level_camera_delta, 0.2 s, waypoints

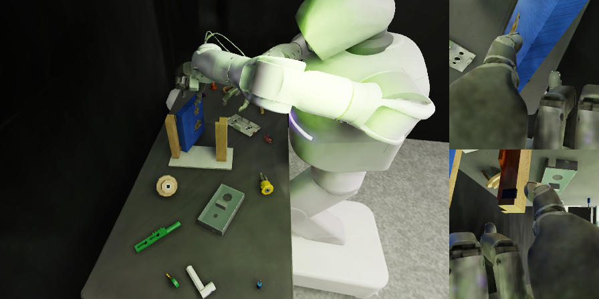R 29 589 809, -49 83 -27, 83 54 16, 58, tips -57 -56 202, -55 -124 201, -29 -73 101, -9 -76 96, 11 -84 87. L -138 585 839, -26 95 -17, -72 -7 69, 56, tips -51 64 199, -51 130 198, -23 80 98, -2 81 92, 15 86 84. Camera 826, 0 72 70, 100 0 0

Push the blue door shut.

R499496496505495505502t500500500i500500500 L500500500500500500502t500500500i500500500m500500500
